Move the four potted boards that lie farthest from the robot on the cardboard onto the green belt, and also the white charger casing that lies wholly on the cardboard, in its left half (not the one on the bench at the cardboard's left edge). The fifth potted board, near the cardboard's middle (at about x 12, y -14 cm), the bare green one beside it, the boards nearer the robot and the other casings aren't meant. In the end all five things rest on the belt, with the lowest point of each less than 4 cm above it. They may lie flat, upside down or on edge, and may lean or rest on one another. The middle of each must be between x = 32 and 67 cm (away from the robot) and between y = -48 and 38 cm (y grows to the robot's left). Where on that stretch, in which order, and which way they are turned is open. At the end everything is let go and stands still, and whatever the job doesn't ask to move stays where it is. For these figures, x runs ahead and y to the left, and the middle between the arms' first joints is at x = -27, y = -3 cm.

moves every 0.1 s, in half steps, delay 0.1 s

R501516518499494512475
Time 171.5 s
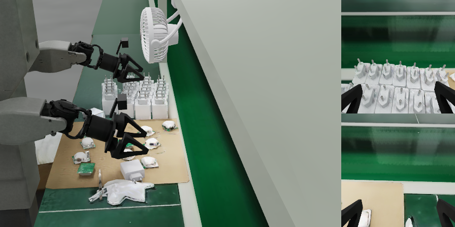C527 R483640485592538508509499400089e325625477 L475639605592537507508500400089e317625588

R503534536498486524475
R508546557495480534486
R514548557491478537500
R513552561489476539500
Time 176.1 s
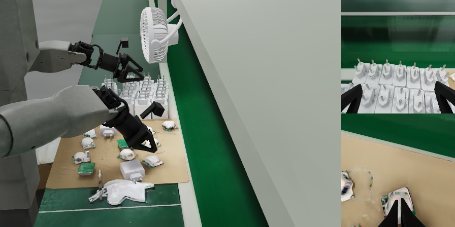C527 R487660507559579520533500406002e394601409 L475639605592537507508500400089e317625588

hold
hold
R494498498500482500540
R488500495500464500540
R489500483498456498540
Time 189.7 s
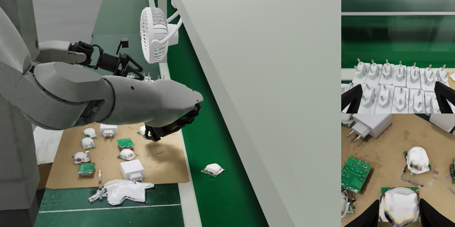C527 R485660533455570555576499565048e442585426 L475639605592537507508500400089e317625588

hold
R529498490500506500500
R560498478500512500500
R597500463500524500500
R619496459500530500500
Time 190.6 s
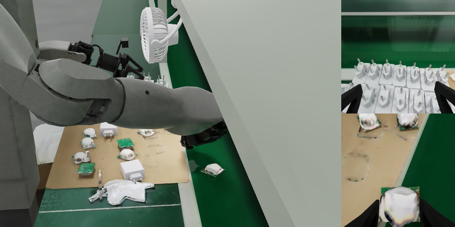C527 R516659521472571565591499541048e445585431 L475639605592537507508500400089e317625588

R552554482498512502500
R526550498
R508532507
R499522508
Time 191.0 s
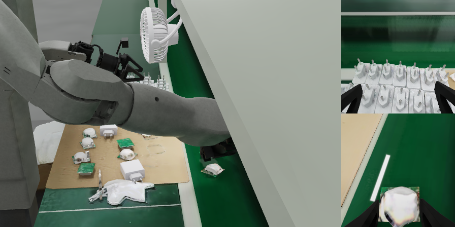C527 R527667517478571567594499533048e447587438 L475639605592537507508500400089e317625588

R498512504502500500520
R500506500502500500520
R500504500500500500514
hold
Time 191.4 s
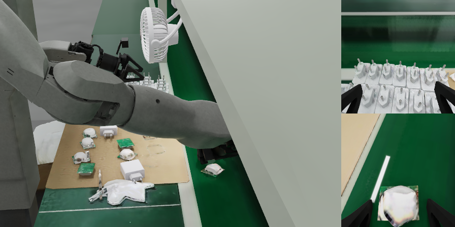C527 R527669518477570567594499533065e447589440 L475639605592537507508500400089e317625588

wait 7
R492470503
R485436507
R464436527502516500500
R468458524504524498500
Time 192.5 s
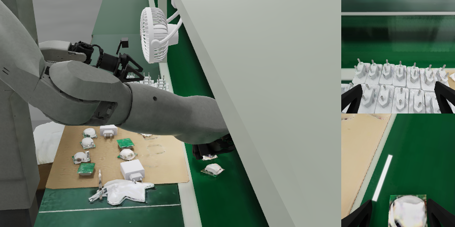C527 R523665520477572566595500532066e446588436 L475639605592537507508500400089e317625588

R443472534504534500500
R444496522500526504500
R421498538502532504500
R454496527502528502500e450522468
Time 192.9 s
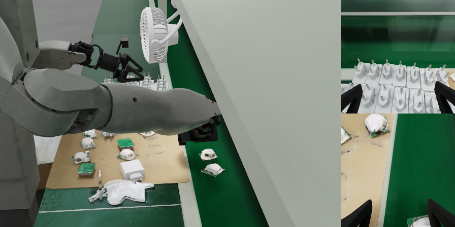C527 R515660526493572569599498512066e437588425 L475639605592537507508500400089e317625588

R433488541506530502500e440530469
R454502527502528502500
R425502538504528504500
R446502528502526504500
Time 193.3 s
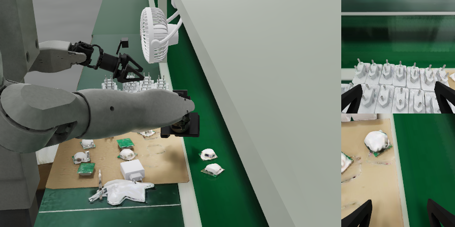C527 R506659533508571570600497491066e428592420 L475639605592537507508500400089e317625588

R435496539504530504500
R447498532502528502500
R441494538504530502500
R441500534502528504500
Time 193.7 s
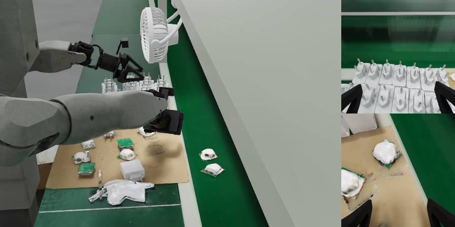C527 R496659539523571567595497470066e419598419 L475639605592537507508500400089e317625588

R416502550502540504500
R409498563504544504500
R396496572506548504500e391594560
R416500554506532506500e416570548
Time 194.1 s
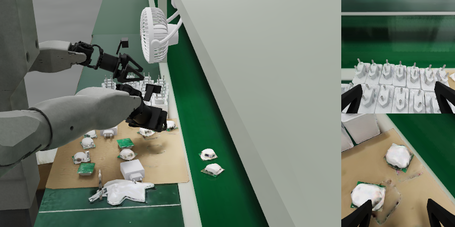C527 R486659545539571559586496449066e409607421 L475639605592537507508500400089e317625588

R443502534504520506500e443546532
R471500518504508504500e473520516
R496494504
R517490493
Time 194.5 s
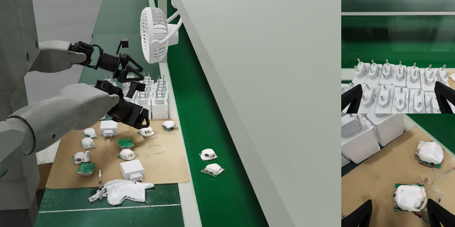C527 R475661553542571557580501440066e399615427 L475639605592537507508500400089e317625588

R512492495
R508494497
R508494497
R508494497
R506494496
